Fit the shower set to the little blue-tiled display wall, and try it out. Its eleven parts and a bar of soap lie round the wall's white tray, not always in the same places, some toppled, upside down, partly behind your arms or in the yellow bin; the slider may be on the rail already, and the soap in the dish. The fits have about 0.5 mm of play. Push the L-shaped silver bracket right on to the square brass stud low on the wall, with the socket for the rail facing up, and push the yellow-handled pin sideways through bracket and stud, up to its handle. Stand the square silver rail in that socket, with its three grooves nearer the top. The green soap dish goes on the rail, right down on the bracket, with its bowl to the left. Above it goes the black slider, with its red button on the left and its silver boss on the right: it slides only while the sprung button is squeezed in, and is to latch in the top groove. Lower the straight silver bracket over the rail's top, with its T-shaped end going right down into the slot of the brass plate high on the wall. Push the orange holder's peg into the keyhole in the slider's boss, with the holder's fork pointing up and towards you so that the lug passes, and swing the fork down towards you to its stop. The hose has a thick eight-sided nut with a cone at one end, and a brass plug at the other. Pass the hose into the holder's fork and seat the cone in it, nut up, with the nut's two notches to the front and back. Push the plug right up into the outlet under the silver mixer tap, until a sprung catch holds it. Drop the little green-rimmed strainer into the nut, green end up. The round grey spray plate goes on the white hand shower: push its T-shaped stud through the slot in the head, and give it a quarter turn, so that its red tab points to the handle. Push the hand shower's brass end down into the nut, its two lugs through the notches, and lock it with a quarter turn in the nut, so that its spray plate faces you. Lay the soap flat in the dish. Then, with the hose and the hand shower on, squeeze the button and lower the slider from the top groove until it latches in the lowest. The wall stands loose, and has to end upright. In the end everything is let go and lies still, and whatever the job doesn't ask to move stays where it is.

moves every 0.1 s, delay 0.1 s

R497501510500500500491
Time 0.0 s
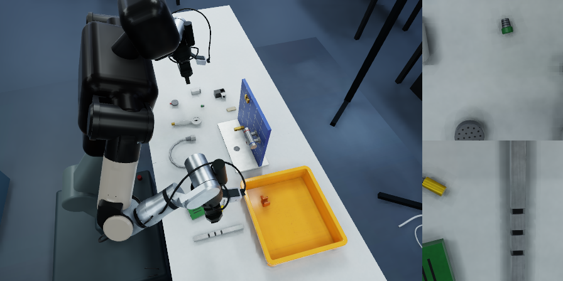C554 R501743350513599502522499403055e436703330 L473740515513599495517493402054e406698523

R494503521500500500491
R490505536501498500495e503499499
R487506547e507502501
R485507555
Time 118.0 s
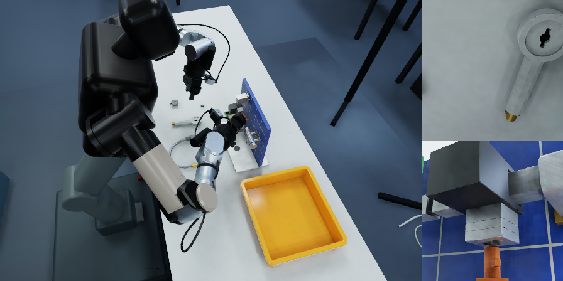C554 R531732444549536579545412512024e486689334 L475746495478597493530501405046e438677537

R499500503
R499500503
R499501503
R499500502
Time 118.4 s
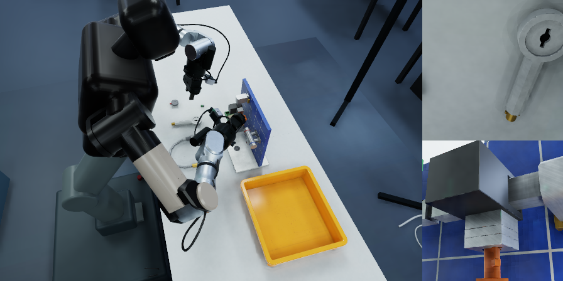C554 R530732445549536579545411512024e486689334 L475746495478597493530501405046e438677537

R499500502
R499500502
R498500503
R499500503
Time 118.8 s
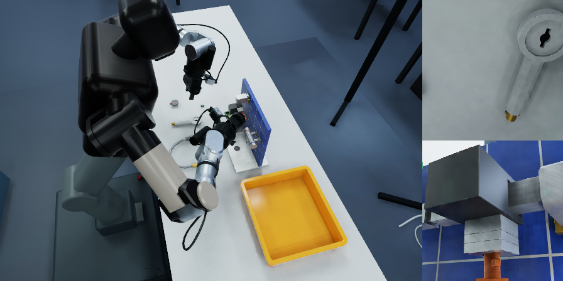C554 R530732446549536579545411512024e486690335 L475746495478597493530501405046e438677537

R499500503
R499501503
R499501503
R499500502
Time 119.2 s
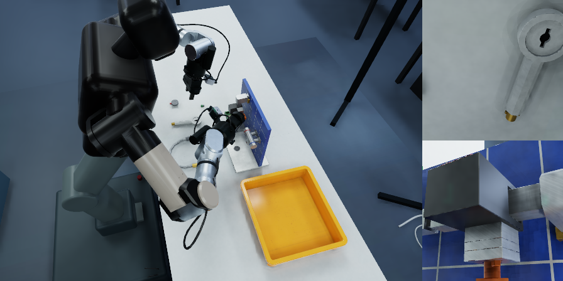C554 R530732447549536579545412512024e487690336 L475746495478597493530501405046e438677537

R499500502
R499500503
R499500503
R499500503
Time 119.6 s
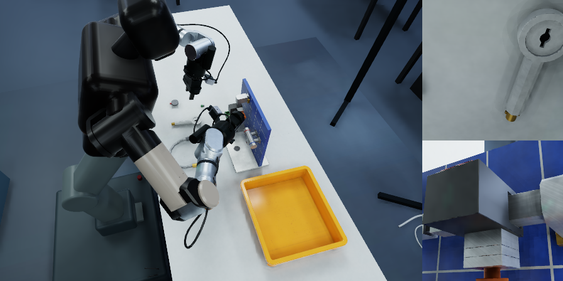C554 R530732448549536579545412512024e487690336 L475746495478597493530501405046e438677537

R499500503
R499500503
R499501502
R499501502
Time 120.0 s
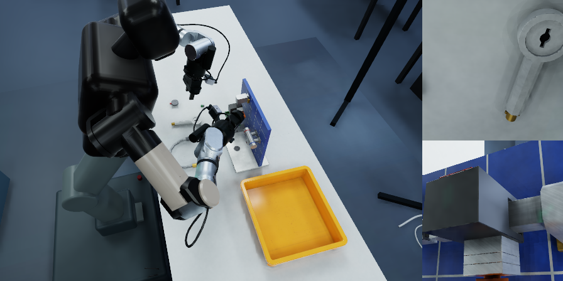C554 R529732449549536579545412512024e487691337 L475746495478597493530501405046e438677537

hold
hold
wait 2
R499501500501500494490
R499501500503500489490
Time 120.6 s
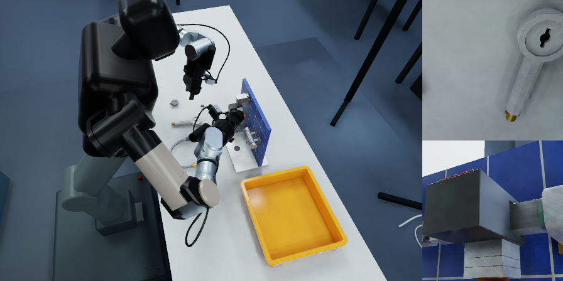C554 R529732449550535579543411512024e485693338 L475746495478597493530501405046e438677537

R499503500505500484490
R499504500506500480490
R498489510510499482490
R499503499505501488490
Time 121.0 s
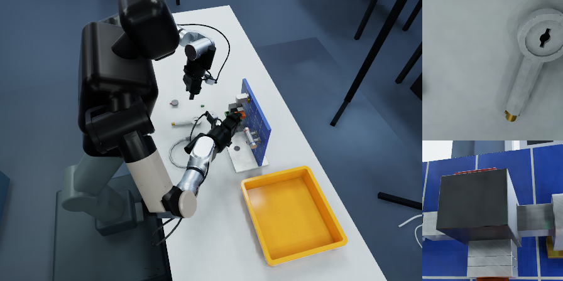C554 R529733450556516582518402506024e467705343 L475746495478597493530501405046e438677537

R500508495504502483490e408529580
R501510492507503478490
R502506494510502472490e485505553
R501505494512502470490e508502538
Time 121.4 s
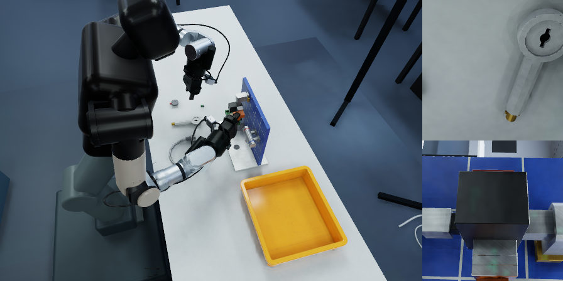C554 R529734451555499583496400502024e442716364 L475746495478597493530501405046e438677537

R502503493510501472490e523501527
R503501493507502481490e518500517
R503500495504501494490e509500507
R503499496
